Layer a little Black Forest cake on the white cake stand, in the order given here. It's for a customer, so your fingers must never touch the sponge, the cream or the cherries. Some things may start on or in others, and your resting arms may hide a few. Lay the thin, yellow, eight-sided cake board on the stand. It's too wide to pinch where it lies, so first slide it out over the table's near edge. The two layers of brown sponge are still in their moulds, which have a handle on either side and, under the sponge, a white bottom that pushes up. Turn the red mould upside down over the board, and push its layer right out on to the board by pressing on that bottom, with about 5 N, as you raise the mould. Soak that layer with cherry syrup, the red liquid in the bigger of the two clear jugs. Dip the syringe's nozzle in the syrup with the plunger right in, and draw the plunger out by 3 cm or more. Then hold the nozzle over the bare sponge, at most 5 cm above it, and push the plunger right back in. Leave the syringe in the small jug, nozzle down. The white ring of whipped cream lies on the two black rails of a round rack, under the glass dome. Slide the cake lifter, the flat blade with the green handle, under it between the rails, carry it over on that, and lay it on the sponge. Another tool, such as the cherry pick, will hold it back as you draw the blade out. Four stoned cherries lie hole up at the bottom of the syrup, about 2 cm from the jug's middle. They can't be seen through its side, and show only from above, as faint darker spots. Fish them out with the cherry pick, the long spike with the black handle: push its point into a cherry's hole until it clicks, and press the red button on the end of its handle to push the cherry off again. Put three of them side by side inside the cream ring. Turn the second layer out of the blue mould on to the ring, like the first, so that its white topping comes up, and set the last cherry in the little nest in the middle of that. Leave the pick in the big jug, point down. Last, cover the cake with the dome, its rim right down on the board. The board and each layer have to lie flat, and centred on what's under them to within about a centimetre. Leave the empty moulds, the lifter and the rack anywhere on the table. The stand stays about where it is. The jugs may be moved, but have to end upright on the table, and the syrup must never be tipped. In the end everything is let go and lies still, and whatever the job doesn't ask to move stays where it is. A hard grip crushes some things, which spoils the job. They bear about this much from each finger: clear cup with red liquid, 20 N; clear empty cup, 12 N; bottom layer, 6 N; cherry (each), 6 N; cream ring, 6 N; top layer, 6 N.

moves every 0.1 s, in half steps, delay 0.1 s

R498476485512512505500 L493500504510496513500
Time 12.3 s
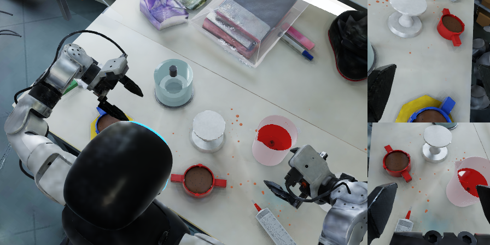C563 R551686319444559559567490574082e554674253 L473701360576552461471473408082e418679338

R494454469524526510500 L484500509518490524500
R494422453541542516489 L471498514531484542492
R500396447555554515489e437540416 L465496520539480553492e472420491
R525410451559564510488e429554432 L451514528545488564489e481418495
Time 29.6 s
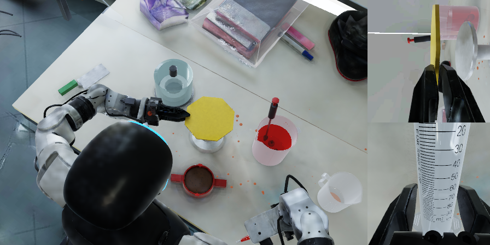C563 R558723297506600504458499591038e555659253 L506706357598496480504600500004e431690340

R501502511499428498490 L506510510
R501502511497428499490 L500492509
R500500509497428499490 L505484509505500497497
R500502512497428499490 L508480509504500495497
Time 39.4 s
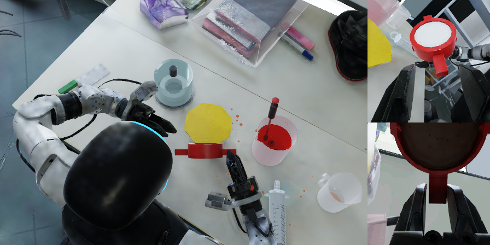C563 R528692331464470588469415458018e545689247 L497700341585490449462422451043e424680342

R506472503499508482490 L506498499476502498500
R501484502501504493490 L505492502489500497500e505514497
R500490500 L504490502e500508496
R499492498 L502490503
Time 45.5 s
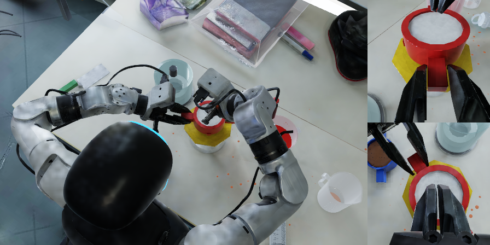C563 R515695357452580537562500579000e548666301 L507706357591541496496500400018e422678341

R497486506
R498490505
R499494503
R499494503
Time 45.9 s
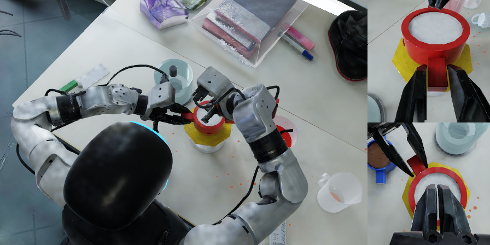C563 R515694358452579538561499579000e548666301 L507706357591541496496500400018e422678341

R498496501
hold
hold
hold
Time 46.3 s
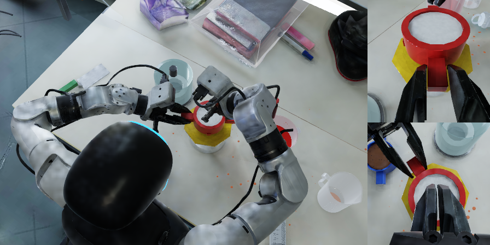C563 R515693358452579538561499579000e548666301 L507706357591541496496500400018e422678341

hold
R497518499 L500510500
R497534499 L500520500
R499548498 L502526499
R500550500 L502528496
R503538501 L502518496
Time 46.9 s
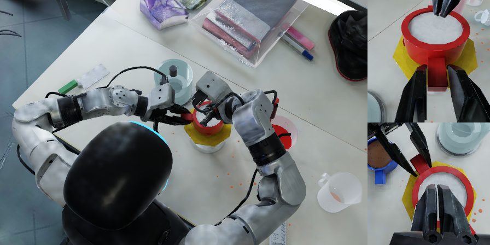C563 R514700357451579537561501579000e548670301 L507709357591541497497501400018e422680341

R501528502 L502508495
R503522501 L502504495
R503522501 L502504495
R504522500 L502502495
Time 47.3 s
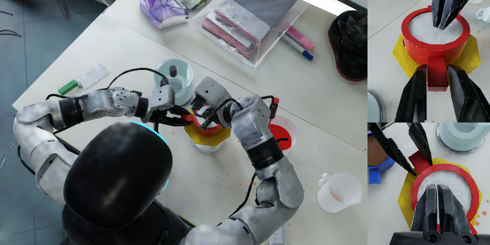C563 R513704357451579538561500579000e547673300 L507710358591541497497501400018e422681340

R503522501 L502504495
R504516500 L502502495
R504512500 L502498496
R505512497 L502492496
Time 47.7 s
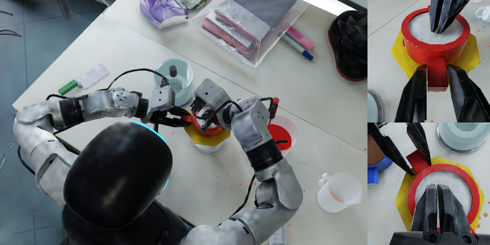C563 R513705358451578538560499580000e547674300 L507711357591542497496501400018e422681340

R505512497 L502486496
R505512497 L501480497
R505512497 L501474497
R505510497 L503470498
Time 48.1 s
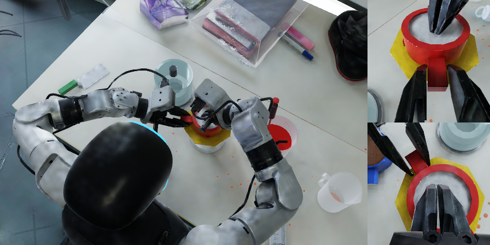C563 R513705358451578538560499580000e547674300 L506710357590543497496500400018e422680341

R503508498 L505466502
L502474503
L502474503
L502480503
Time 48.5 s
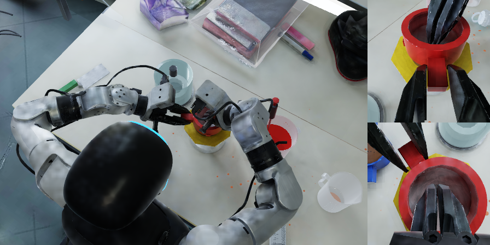C563 R514706357452579538561499579000e547674299 L507706357591542496495501400018e422678341

L502486503
R506476494 L501488502
R511452491 L502488503
R526438474504494500514 L502490503
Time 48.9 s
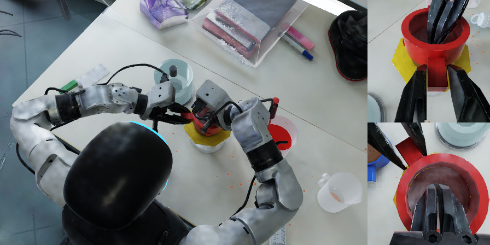C563 R515705357453580538562499579000e548673298 L507705356591542496495500400018e422677341

R532436459510486501507 L498500504
R548468434515476498510 L498504504
R556504416516470496505 L496504505
R556526400512486493514 L498502504
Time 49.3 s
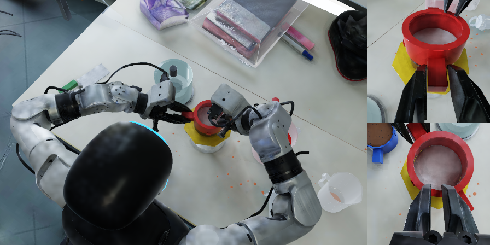C563 R524699348452579538557495582010e554669289 L507704357591541496495501400018e422677341

R543522402512502493511
R528512408508534493515 L499494498
R523512411500558496510 L499486498
R522510414494572497514 L502482487500504500490
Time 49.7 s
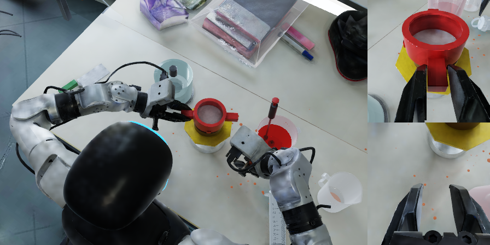C563 R534707329460581543566493575028e557671267 L507703357591541497496501400018e422677341

R533516412489578497510 L505480476500506500490
R552514422486578496514 L514492439500518500490
R570518428482578496510 L519504409501526502490
R588520436478574498513e488494463 L525512382500536500490
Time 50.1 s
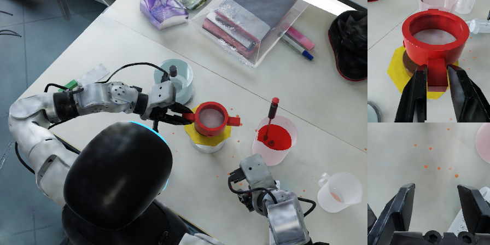C563 R541712314484586549593496536045e554675253 L508700351591541492490501400018e422676342

R595526440474572503509e492472465 L525518373501538502490
R576520459481556504508 L523534374503538501490
R553512479491542505500 L521552378504536502490
R525508488496522505500 L516578399504530502490
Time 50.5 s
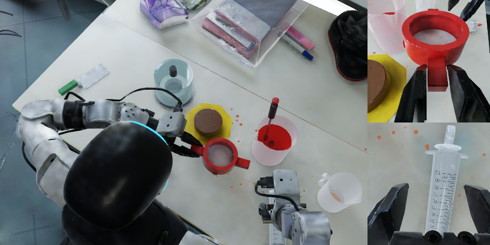C563 R557717304504592539600498496059e553672249 L514704328587539470467501406018e426683342

R510502494498510504500e500464488 L512600415502526503490
Re500458488 L505600440502518503490
R497498502 L504588450504516502490
R492498509506500506500 L499566466504512502490
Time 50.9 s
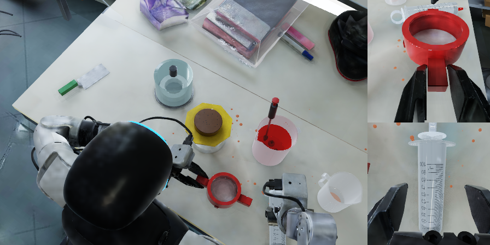C563 R559717302505593536600498492059e553668247 L516719317583541461458500409018e431692339

R496498505 L499552473503508501490
Re500470496 L496542481
Re500466496 L497536483
R499498503 L498522485499506498490
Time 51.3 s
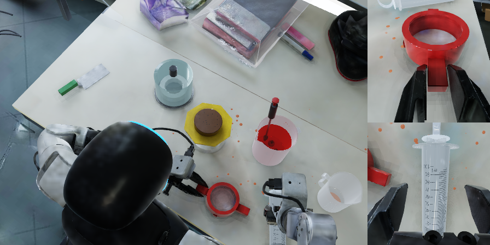C563 R559717302505593537600498491059e553667247 L516727316582542461456502410018e432695337

R493500504 L499512482497506499490
L498504480497506499490
L498504480
L496504481
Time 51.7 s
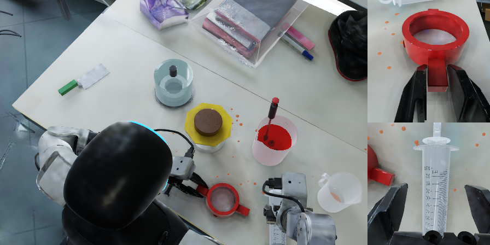C563 R558717303504592538600500492059e553665247 L516728316582541461456502410018e432696336

L496504481
L497502486
L497502490
L499502494
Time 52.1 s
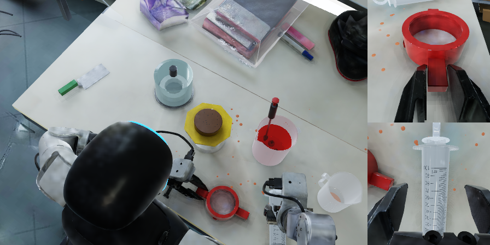C563 R558717303504592538600499491059e553664247 L516728314582540459455501411018e432696336

hold
hold
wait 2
R499518507
R499538514
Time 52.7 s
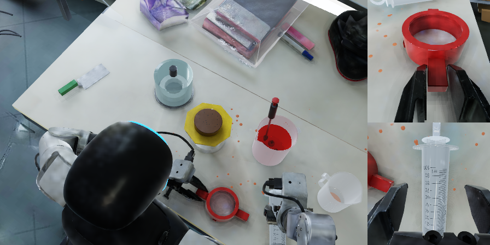C563 R558717303503593538600500492059e553665247 L516728314581540458454501411018e433696336

R504548519499500498495
R508552514498502497495
R509546511
R508542509
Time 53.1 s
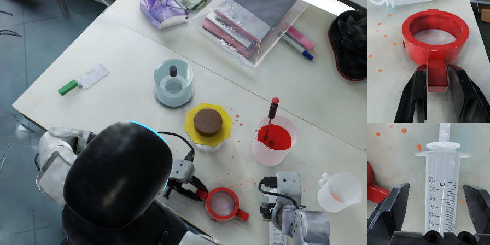C563 R557725306502592538600501492055e554670249 L516728314581540458454501411018e433696336

R508524507
R507510505
R506500503501500497460
R506498506501500497460
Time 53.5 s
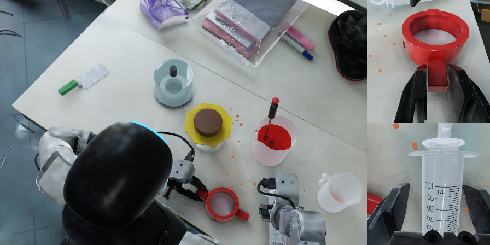C563 R557729307503593537600501491048e554673251 L516728314581540458454501411018e433696336

R505498504501500497460
R505498504501500497463
R503500501501500497463
R503500501501500497463
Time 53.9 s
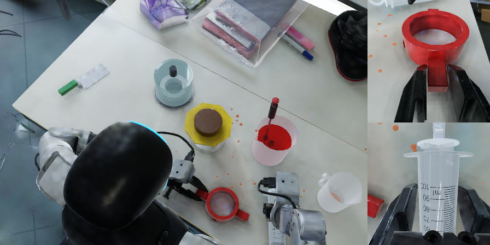C563 R558729307503593537600500491038e554673251 L516728314581540458454501411018e433696336

R501472502 L498500501501500502523
R499446503 L500500500501500502523
R488410516523494503490 L500496500501500497518
R478390531547488506490 L504492502
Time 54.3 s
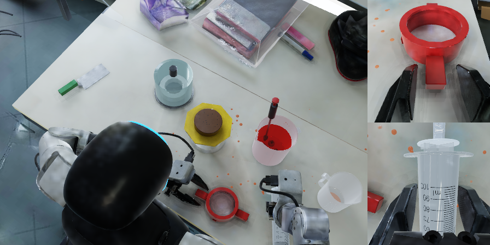C563 R559722307505592539600498491038e553671248 L515730313580542458454500411039e432696336

R469382547570482506490 L488472511
R476364576590480500490 L472456520
R482360574595480497490 L487422535498496497500
R483366563589480495490 L516400541494492494500
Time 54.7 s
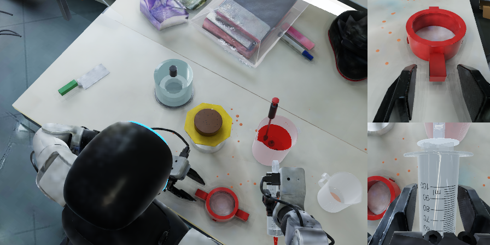C563 R553706314494571570600507501038e548672241 L512725316581542459454502411039e430693337

R485368559579484497490 L547392551493488492500
R489370557571486499490 L563396554493486492500
R496370558556490501490 L571400556493484492500
R504376555541494504490 L571404561493484492500
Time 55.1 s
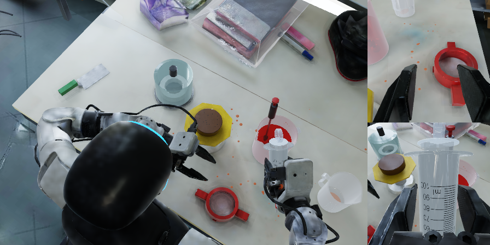C563 R551683325488532594599502512038e546680241 L520707324585537463459503409039e434687344

R511388560535504505490 L571406565493482492500
R521396566536512507490 L574404566493482492500
R529444567547526506490 L573402569493482492500
R530490566557538502490 L572400570493482492500
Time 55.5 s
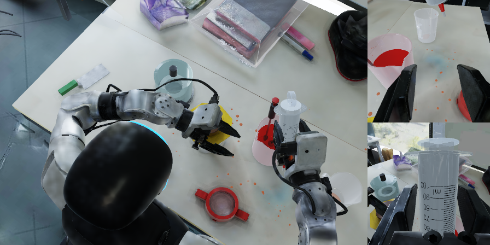C563 R554661337492503600600500508038e549683251 L535689335590532470467503406039e448680349

R528532558563546497490 L570402566493482492500
R515538551562546488490 L567406566492482491500
R505552534542532485490 L551426554493484492500e555464499
R495564519524518486490 L537440541494488494500
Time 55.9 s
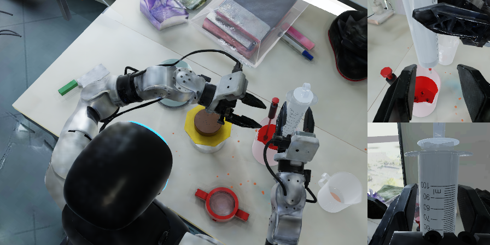C563 R560668346518472594598504482038e542698259 L546676343593528476475502403039e458674351

R488572507509504488490 L519462526498494497500
R486574503505498493490 L509474520500494496500
R486562503502496496490 L503482510
R486550503503496498490 L503480505
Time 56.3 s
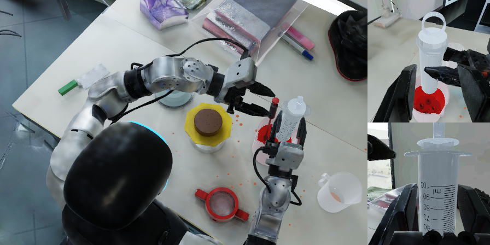C563 R560682347523466591597501476038e533705262 L549672346594527479478500402039e462671351

R485526502503494498490 L501482506
R485508502503494498490 L502484503
R485496502503494498490 L502486503
R485494502 L502490503
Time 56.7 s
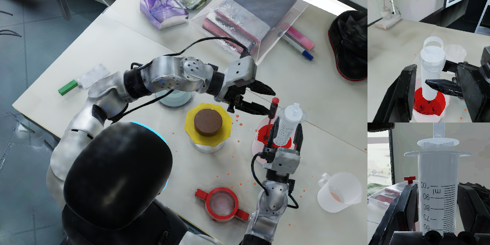C563 R561687347523466591597501476038e531706262 L549671347594526479478500402039e462671351

R485492502 L501494502
R485492502 L500496500
R488492502
R491496500
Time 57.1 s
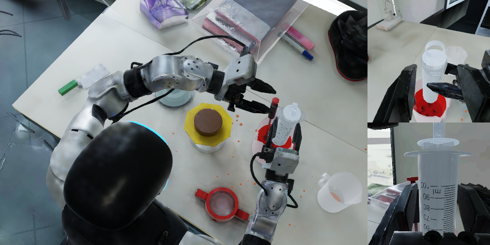C563 R560687347522465591597501477038e531706262 L549670347595525480479500402039e462671351

R496498500
hold
hold
hold
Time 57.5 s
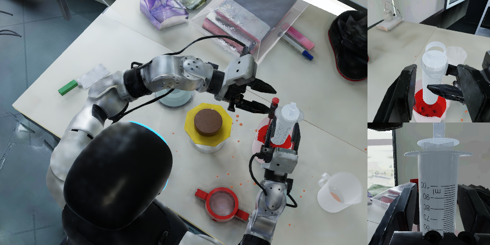C563 R559686347521464591598500478038e531707262 L549670347595525479479500402039e463671351

L520506495502500499500
L540510489503500498500
L549516493
L544522496
L538520499
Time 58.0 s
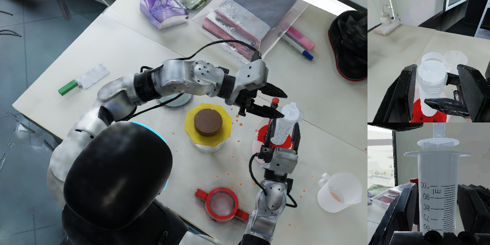C563 R559686347521464591598500478038e531707262 L556671345595524479478502402039e468671349

L536520498
L522514499
L509510504
L501508502503500501461
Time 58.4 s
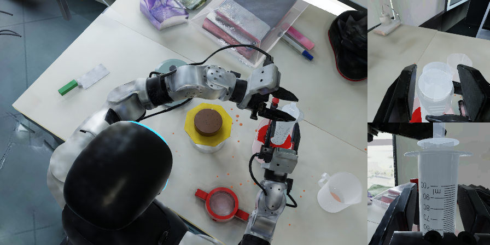C563 R559686347521464591598500478038e531707262 L561673344595524480479502402039e472671347

L500506500503500501461
L501504502503498501472
L501506502503498501472
L501506502502498499472
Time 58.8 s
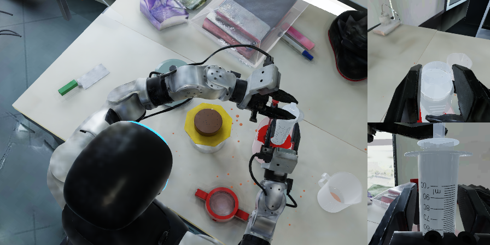C563 R559686347521464591598500478038e531707262 L561673344595524479478502402028e472671347

L501494502
L499480503
L499470503
L499460503
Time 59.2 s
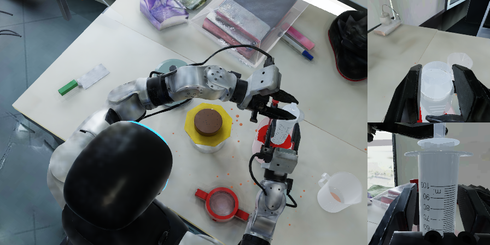C563 R559686347521464591598501478038e531707262 L561672344595525480478503402028e473670347

L498454504
L498452504
L498454504
L498454505
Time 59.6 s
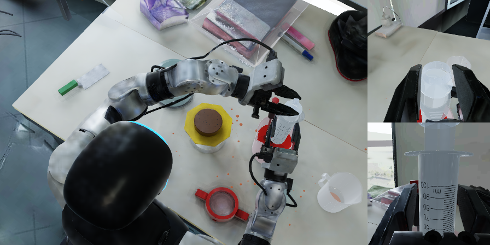C563 R559686347521463591598501478038e531707262 L561666343595525480478504402028e474666347

L498466505
L498476505
L498482504498500497517
L498484504498500497517
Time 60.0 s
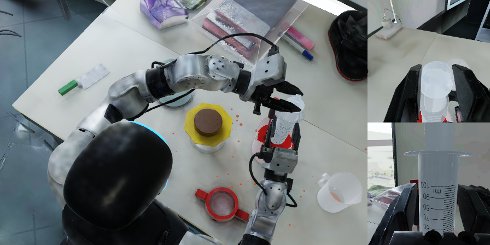C563 R559686347521464591598501478038e531707262 L561664344595525480479503402030e474664347

L498484504498500497514
L498496497
L498500497
hold
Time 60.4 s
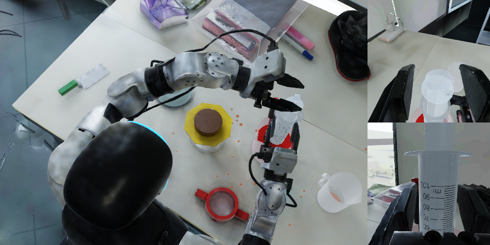C563 R558687347520465591598501479038e531707262 L561662344595523481480503402044e474663347

hold
L499488498
L499476498
R500476500 L501442502499500503500
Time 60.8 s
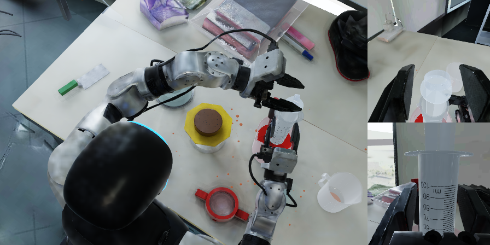C563 R558686347520464591598500479038e531706262 L561660344595524480479503402044e474662347

R500452500 L500416504498500505500
R497428499 L500412504498498505500
R498418501 L502428503496498509500
R482418505 L489444509496498509500
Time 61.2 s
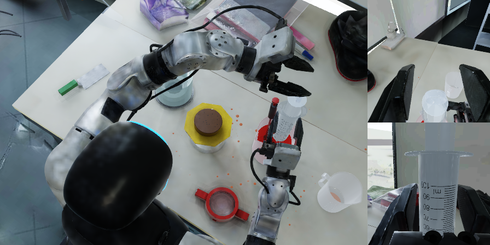C563 R559679347520465591597499478038e534705261 L561644343595525480478505403044e476650344

R468424509 L476448514499496510500
R439450514500496504490 L446478531501492511486
R418474521499494503490 L426498535501490511486
R404492525499492503490 L411508525500494509477
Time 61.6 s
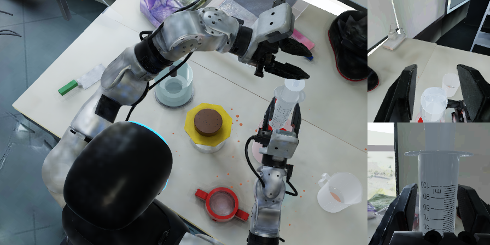C563 R552667349520464591598500478038e538703264 L555635346594528482480503402035e474641342

R401494524500494500490 L411510514500496509484
R400498522500494500490 L414514510499498510476
R397500521499494498490 L412514515500498509483
R399504525499494498490 L413518521499496507495
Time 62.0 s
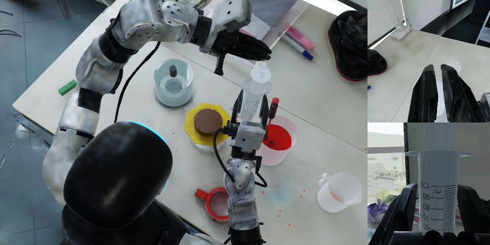C563 R536667353518464592598503482038e534705269 L538634350594531486484503401002e461643348

R398508528498492501490 L415522520499494507500
R415512525498492501490 L431522516498496505500
R434512521497494499490 L447518516498496504500
R461510513 L474514508
